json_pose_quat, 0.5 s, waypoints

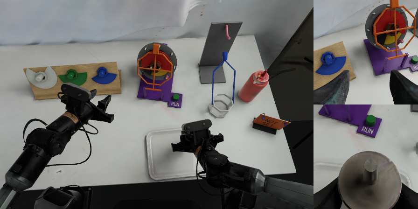R 208 -125 161, 65 13 -74, 19 -98 -1, 49. L 298 166 278, 78 -36 -51, -42 -91 0, 45. Camera -5 -8 871, 42 0 -91, -2 -100 -1
{"right": {"position": [0.208, -0.125, 0.161], "rotation": [0.040, -0.930, -0.085, -0.356], "gripper": 0.049}, "left": {"position": [0.298, 0.166, 0.278], "rotation": [0.107, 0.848, -0.188, 0.483], "gripper": 0.045}}

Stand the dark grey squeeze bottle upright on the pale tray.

{"right": {"position": [0.199, -0.127, 0.135], "rotation": [0.031, -0.922, -0.091, -0.375], "gripper": 0.038}, "left": {"rotation": [0.105, 0.852, -0.186, 0.479], "gripper": 0.046}}
